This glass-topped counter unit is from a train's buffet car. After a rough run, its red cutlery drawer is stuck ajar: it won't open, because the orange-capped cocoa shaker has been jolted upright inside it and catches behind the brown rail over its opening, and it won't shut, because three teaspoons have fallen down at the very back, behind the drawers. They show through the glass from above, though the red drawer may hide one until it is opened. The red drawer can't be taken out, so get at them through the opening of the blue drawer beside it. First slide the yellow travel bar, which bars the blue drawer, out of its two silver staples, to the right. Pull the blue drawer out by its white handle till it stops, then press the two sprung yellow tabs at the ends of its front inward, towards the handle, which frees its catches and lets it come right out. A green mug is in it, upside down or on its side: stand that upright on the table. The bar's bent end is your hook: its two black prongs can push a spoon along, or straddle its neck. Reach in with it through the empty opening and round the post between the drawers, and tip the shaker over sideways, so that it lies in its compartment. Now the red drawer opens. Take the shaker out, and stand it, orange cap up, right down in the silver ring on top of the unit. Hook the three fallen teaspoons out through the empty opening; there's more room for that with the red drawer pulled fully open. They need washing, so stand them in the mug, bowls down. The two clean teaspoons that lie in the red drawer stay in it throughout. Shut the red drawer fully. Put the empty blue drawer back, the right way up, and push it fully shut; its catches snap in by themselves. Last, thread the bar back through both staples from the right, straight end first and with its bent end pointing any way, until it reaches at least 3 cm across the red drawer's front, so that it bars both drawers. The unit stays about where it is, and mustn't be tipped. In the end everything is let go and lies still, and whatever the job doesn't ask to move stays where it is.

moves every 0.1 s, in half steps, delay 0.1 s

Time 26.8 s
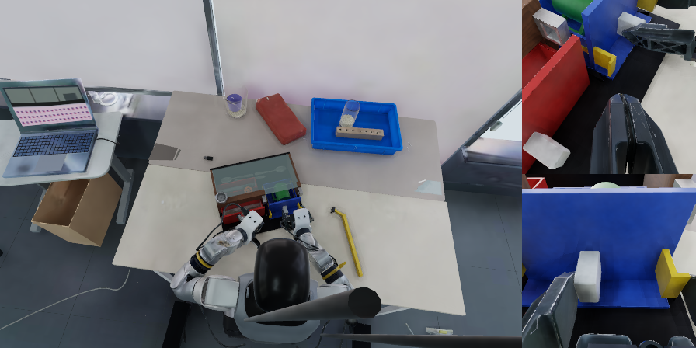C560 R531763363476534591597501525067e567744285 L507757349559558556569499427000e447737295

R505500484 L506508506e498496506
R505502484 L506510508e498496508
R505502482 L506514508
R505500482 L506514508
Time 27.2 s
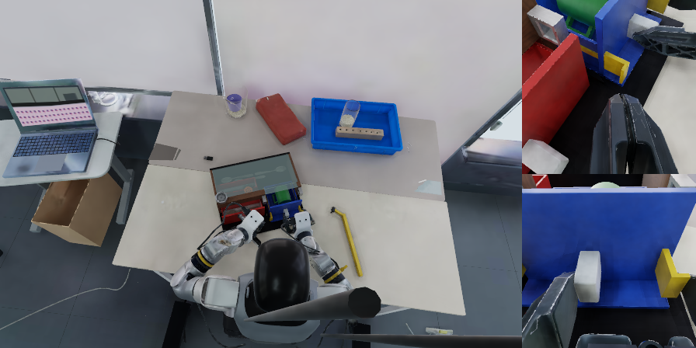C560 R532763361476534591597501525067e568744282 L507759350560558555569499427000e447737295

R505500482 L507512510
R505502488 L506506506
R504502492 L504502504
R502502496
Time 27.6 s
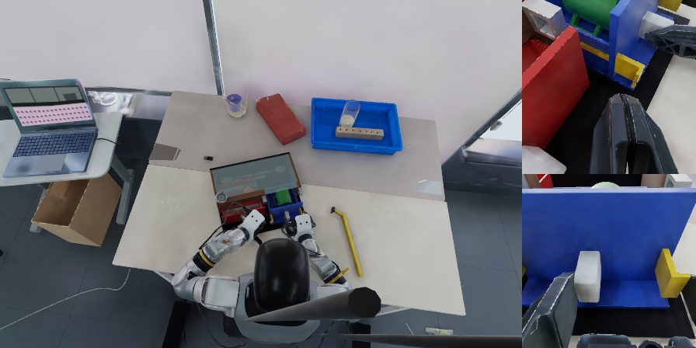C560 R532763359476534591597501525067e569744281 L508761351559558556569499427000e448737296

R502502496
R502502496 L504496500
R502502496 L504496500
R502502496
R502502496
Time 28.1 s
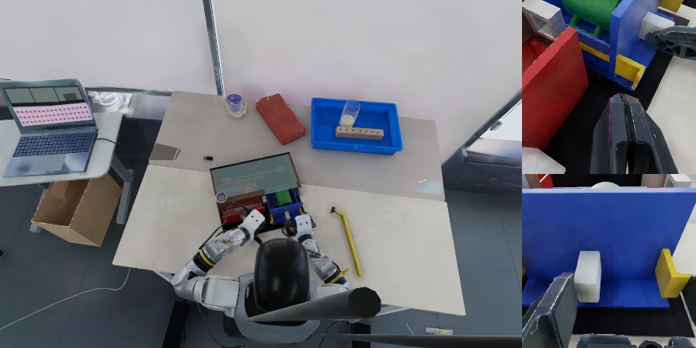C560 R532762358476534591597501525067e569744280 L508761351559558556569499427000e448737296

hold
hold
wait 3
L508508508
L519512515
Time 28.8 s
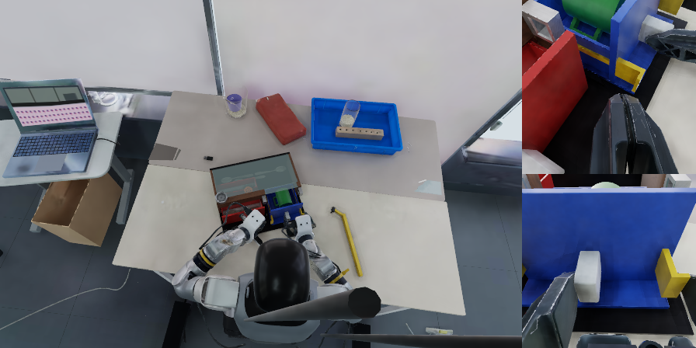C560 R532762358476534591597501526067e569744280 L509761351560558556568499427000e448737296

L521514515
L519512511
L516508507
L518508503
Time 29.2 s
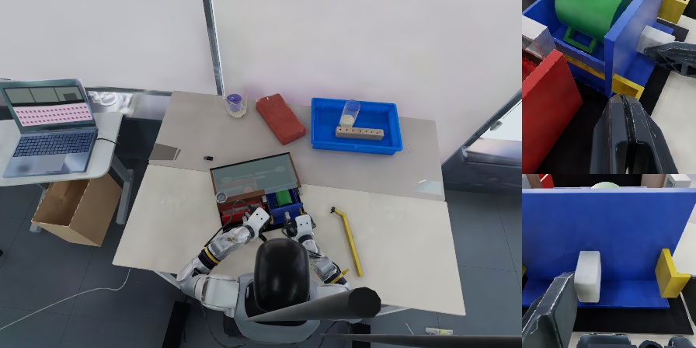C560 R532762358476534591597501526067e569744280 L513762354560557556568499427000e451739299

L512506501
L508504500
R502500494 L510500491
R503500490 L511500485
